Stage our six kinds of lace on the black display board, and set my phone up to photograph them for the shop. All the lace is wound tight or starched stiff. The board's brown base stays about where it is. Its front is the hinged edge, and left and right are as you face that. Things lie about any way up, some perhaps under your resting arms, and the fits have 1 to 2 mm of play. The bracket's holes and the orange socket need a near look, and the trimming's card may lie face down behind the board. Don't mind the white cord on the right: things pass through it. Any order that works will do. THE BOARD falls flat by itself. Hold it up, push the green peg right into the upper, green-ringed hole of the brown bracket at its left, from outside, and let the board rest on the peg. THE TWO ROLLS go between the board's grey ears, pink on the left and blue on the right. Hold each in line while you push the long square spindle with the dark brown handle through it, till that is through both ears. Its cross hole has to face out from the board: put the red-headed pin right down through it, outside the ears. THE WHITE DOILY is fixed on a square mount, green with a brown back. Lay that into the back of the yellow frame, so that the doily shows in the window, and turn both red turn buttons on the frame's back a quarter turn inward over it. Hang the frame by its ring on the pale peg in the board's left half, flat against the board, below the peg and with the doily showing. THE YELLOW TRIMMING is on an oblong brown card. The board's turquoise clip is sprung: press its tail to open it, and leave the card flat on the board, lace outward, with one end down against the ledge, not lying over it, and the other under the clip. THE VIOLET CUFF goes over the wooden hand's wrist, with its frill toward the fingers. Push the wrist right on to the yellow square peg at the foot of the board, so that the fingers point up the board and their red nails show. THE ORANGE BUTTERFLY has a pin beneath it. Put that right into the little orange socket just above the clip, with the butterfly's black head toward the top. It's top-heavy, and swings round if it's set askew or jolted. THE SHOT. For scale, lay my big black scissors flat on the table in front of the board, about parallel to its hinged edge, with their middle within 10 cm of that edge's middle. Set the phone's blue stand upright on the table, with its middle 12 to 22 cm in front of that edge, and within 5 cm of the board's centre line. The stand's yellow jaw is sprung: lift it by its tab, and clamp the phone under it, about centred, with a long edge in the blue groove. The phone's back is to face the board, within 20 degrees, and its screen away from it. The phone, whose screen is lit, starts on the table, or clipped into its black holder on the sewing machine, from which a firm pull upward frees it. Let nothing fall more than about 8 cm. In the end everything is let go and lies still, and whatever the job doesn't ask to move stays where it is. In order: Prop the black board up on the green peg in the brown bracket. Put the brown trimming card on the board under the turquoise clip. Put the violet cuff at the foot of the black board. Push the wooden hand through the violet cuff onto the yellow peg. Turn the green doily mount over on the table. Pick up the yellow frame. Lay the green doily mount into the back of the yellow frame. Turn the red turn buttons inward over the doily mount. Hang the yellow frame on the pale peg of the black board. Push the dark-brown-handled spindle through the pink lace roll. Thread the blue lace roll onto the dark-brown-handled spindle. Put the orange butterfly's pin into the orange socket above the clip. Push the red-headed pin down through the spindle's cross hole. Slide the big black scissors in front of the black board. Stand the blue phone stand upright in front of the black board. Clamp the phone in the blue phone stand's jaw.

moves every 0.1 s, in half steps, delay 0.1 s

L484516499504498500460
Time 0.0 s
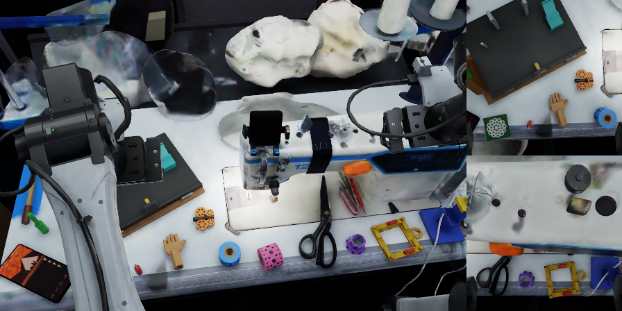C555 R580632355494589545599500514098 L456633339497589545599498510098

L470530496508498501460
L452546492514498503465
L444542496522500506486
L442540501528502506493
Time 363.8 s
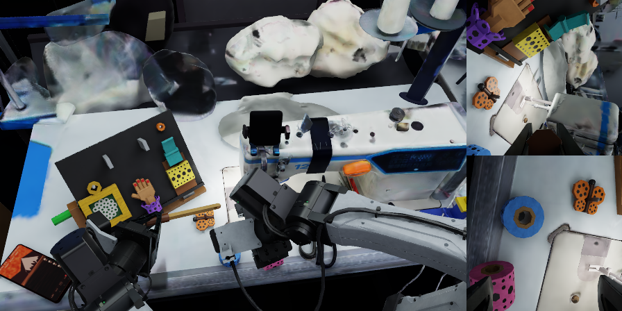C555 R509679330470592525465465587076 L465667334528541587517409537017

R568534471456508450500
R560538473461506457500
R552540472467504465500
R542536475474504474500
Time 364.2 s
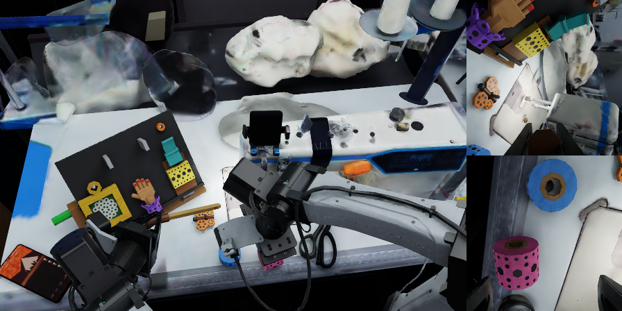C555 R515683329489599512464485592076 L465667334528541587517409537017

R532528478478502480500
R526524482483502485500
R521522484485502487500
R519524483485500489500
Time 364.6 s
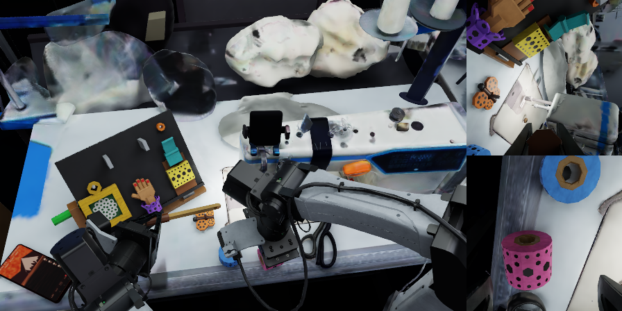C555 R518687328494600507465491593076 L465667334528541587517409537017

R519528483485500489500
R521532484487500489500
R522532482487500487500
R519528483487500489500
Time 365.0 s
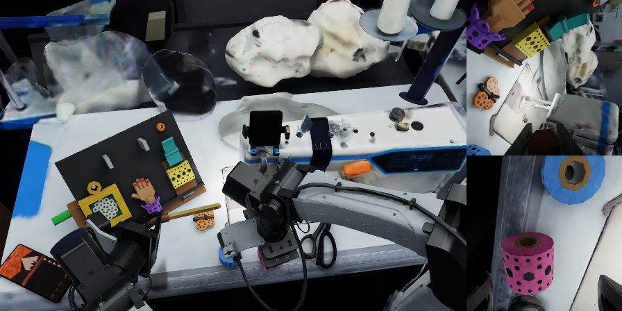C555 R518688328495600506465492593076 L465667334528541587517409537017

R519522485487500489500
R519518485489502489500
R519516483487500489500
R521516484487500489500
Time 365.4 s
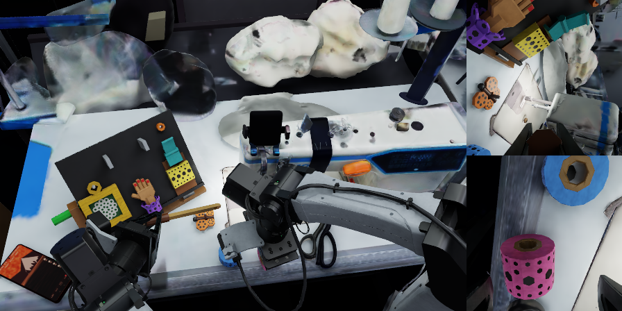C555 R518689328495600506465492593076 L465667334528541587517409537017

R521516484487502489500
R519514483489500489500
R517508487491500491500
R511504491494500496500
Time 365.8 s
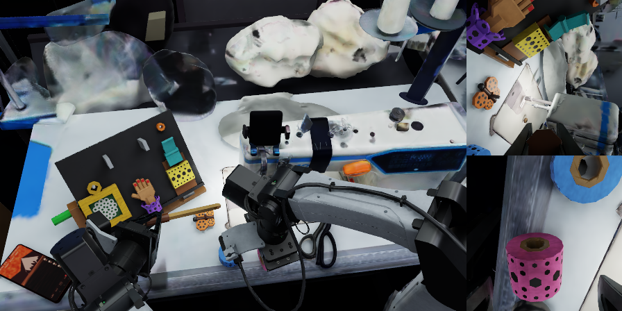C555 R519691327498600502465497594076 L465667334528541587517409537017

R506502494
hold
hold
hold
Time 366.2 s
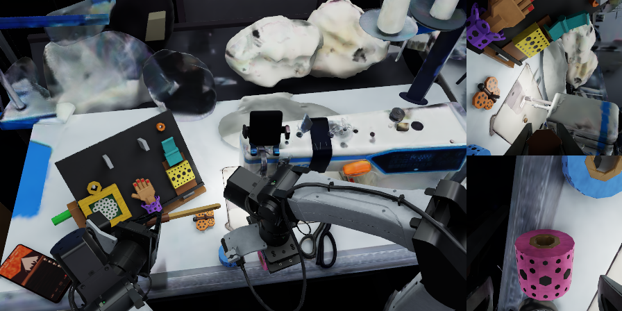C555 R520692326500600500465500594076 L465667334528541587517409537017

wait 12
R500508502
R500518502
R500526502
R500530502
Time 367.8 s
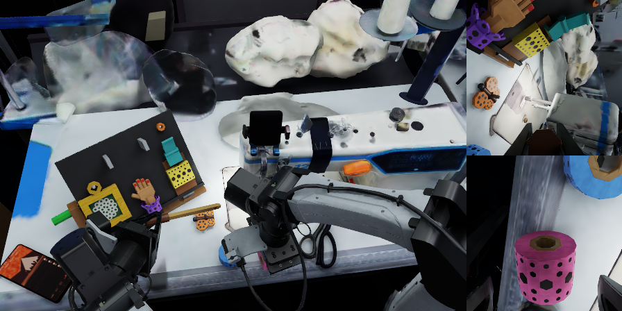C555 R521693326500600500465500594076 L465667334528541587517409537017

R498530504
R498528504
R498526504
R498528504
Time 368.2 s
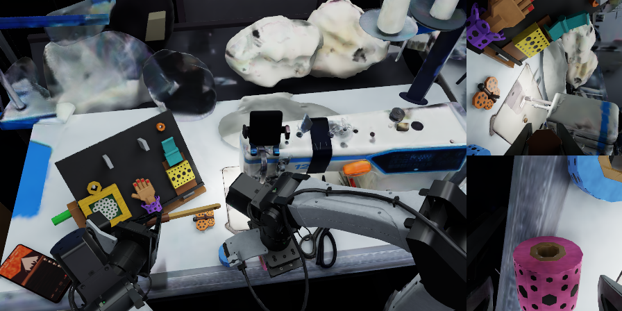C555 R521696325499600501465499594076 L465667334528541587517409537017

R500528504
R500528504
R500524502
R500518502
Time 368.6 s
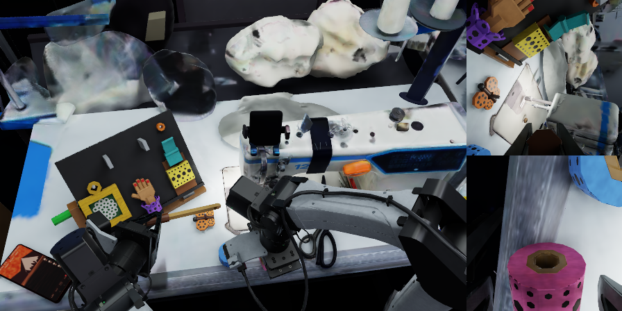C555 R521699326498600501465498594076 L465667334528541587517409537017

R500514502
R500512502
R502512500
R502510500
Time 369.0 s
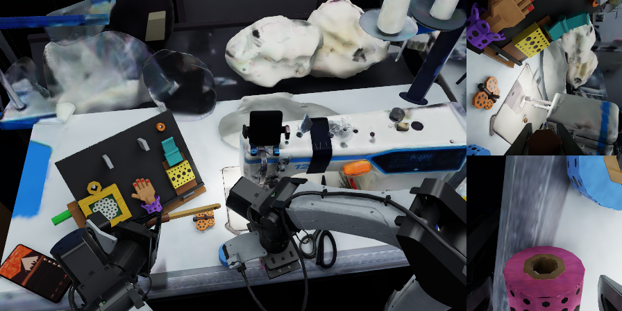C555 R520700326498600502465498594076 L465667334528541587517409537017

R502508500
R502504500
hold
hold
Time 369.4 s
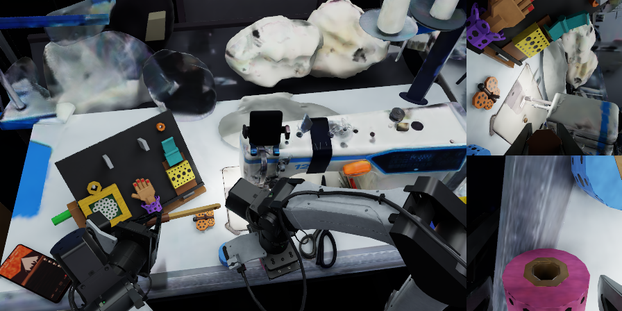C555 R521701326499600500465499594076 L465667334528541587517409537017

hold
R500500500500500498460
R500500500500500498460
R500500500500500498476
R500498500500500500487
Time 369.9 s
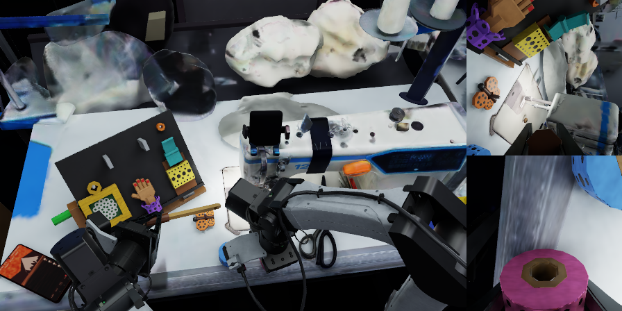C555 R521701326500600500465500594047 L465667334528541587517409537017

R500498500500500500487
R500498500500500500487
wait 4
R500488500 L478494502498498496490
R500478500 L457486505497494492490
R500470502 L433478507493494487490
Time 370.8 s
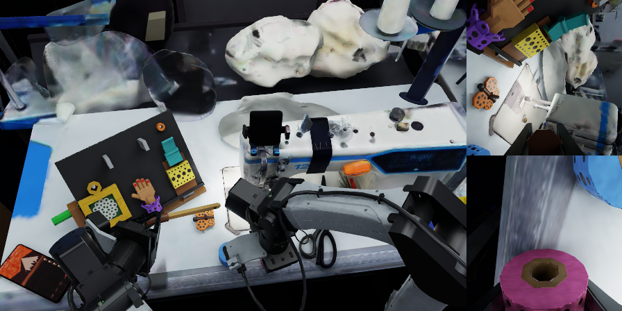C555 R521701326500600500465500594047 L465667334528541587517409537017

R498464504 L427476506493496483490
R498460502 L427476504493498481490
R498466502 L460486499497502486490
R490454505506500504490 L464492497495502484490
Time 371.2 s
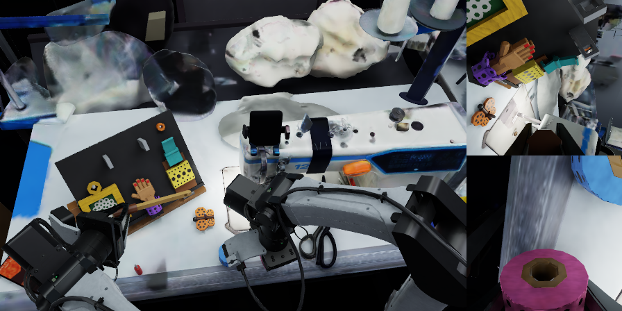C555 R521698326502600499465502594048 L448663336525543587506410543017

R483442511509498507490 L458490497495500482490
R477430516513498509490 L434488501492496477490
R483444511511500507490 L456494499495498482490
R469454518517498509490 L460496497495498482490
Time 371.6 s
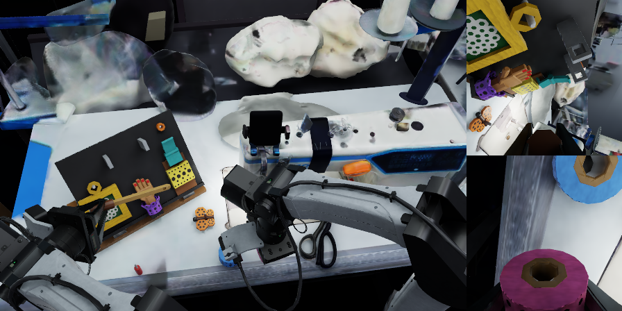C555 R519692328499600501465499594048 L438660337525544586498411546017

R450462526523496512490 L454498496494498477490
R431460539531496516490 L430498500492494473490
R443470536525498514490 L454500498494496477490
R439476539527500514490 L460504497494496477490
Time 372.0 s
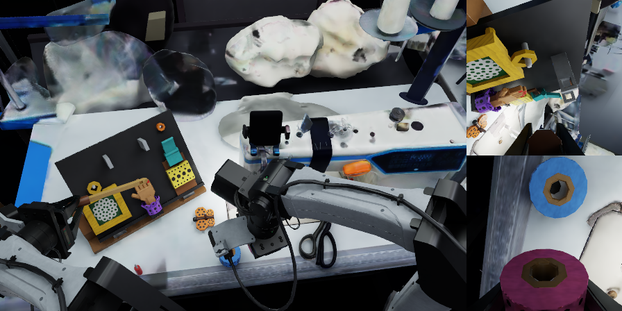C555 R512686330494599510462489592048 L427659338525545586490413548017

R434480545529500514490 L456506499494496473490
R418474550535498519490 L432508503492494469490
R430476543529500518490 L452512500494496475490
R428470544531500518490 L462514497494496475490
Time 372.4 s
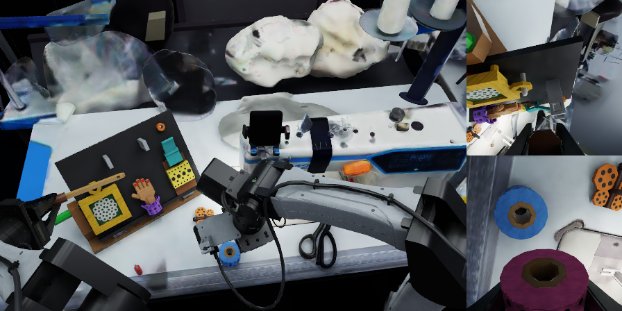C555 R504684334490598520460478589048 L415659340525546585482416551017

R424464548532500521490 L464512497494494473490
R414460551534498523490 L450514500494494473490
R405454555538498525490 L459520505494492473490
R405448557540496525490 L479520510492494471490
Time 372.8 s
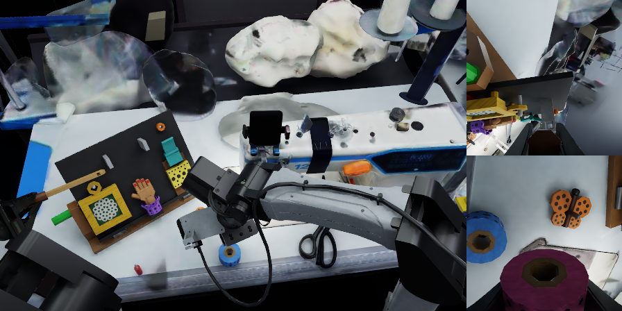C555 R495681339483594531460465585048 L406660341526546585476418552017

R407448555540496523490 L493516513494494473490
R406442553542496525490 L499512510494496477490
R406436553544496526490 L507514507495496482490
R408436551542496525490 L514514505495498486490
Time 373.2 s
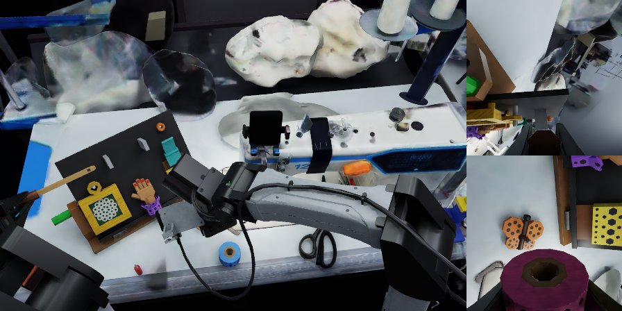C555 R484676345475586544461449577048 L402661342526546585469421553017

R408428551542496527490 L516516505495500488490
R408424551544496528490 L518516503495500488490
R412424547542496527490 L520518502495500490490
R410418545544496530490 L520518502495500490490
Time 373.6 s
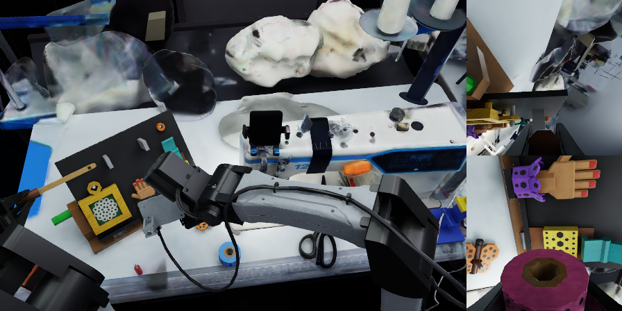C555 R473670351467576556463435566048 L403661343526546585467422553017

R408414545544496530490 L522520500495500490490
R412414541542498529490 L522516500495500492490
R408416547542498531490 L520514498495500492490
R412424547542498529490 L518512497494500494490
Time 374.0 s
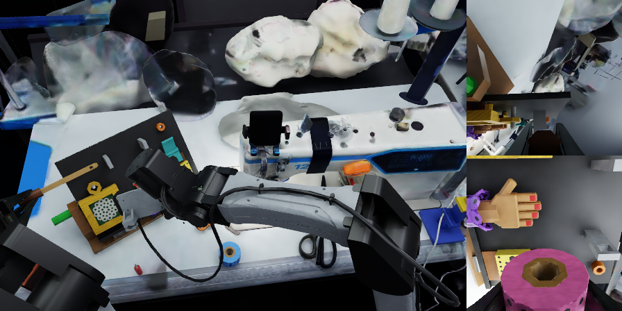C555 R462664356459564566466423554048 L403662343527546585466422553017

R422432546538498529490 L516510495494500494490
R434450543530500524490 L516510495494500494490
R447458540524500522490 L518510495494500494490
R453462540518502522490 L516508495496500494490
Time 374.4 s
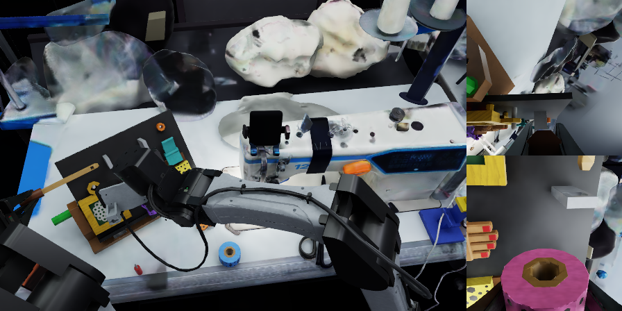C555 R452661361454553571468415543048 L404663343527547584466423554017

R465466535515502519490 L512504497
R470466530513502519490 L506500498
R476468528511502517490
R474470526511502517490
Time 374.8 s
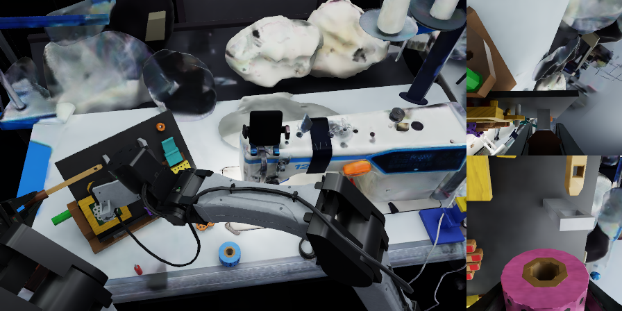C555 R449663364453550573469414540048 L405663343528547584465424554017

R474472524509502517490
R474476522509502517490
R474476522509502517490
R476474520509500517490
